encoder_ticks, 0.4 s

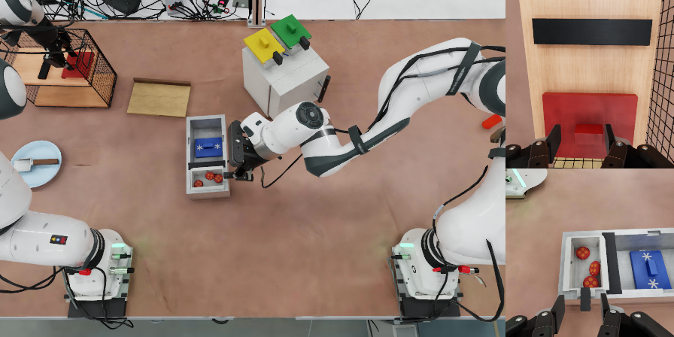R joints -7 52 71 -123 -73 158 16, 235 92 162, -5 57 -82, 100 7 -1, 44. L joints -8 23 23 -101 -17 119 -65, 619 653 192, -2 -11 -99, 100 -3 -2, 53. Camera -90 27 1044, 34 0 -94, 0 -100 0
1969,2635,2852,647,1213,3845,2233,44,1959,2315,2310,895,1858,3408,1304,53

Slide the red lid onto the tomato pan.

1969,2635,2852,647,1213,3845,2233,44,1972,2322,2298,902,1846,3409,1328,53
